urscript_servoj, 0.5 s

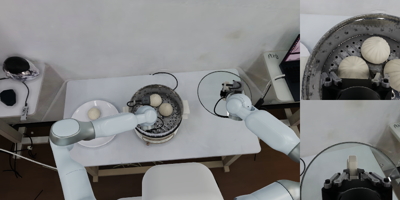R joints 42 19 -82 104 125 -19 50, 607 -405 309, 69 -18 -71, -25 -97 0, 20. L joints -24 -68 79 -88 -140 5 -62, 592 24 157, 50 1 -87, 3 -100 0, 77. Camera 0 18 1390, 47 -2 -88, -8 -100 -2
servoj([0.7273, 0.3358, -1.4377, 1.8180, 2.1868, -0.3379, 0.8751]) # right
rq_move(197) # right
servoj([-0.4142, -1.1920, 1.3806, -1.5438, -2.4501, 0.0831, -1.0809]) # left
rq_move(37) # left

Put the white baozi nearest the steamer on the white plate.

rq_move(255) # right
servoj([-0.4160, -1.1931, 1.3783, -1.5427, -2.4524, 0.0849, -1.0832]) # left
rq_move(94) # left
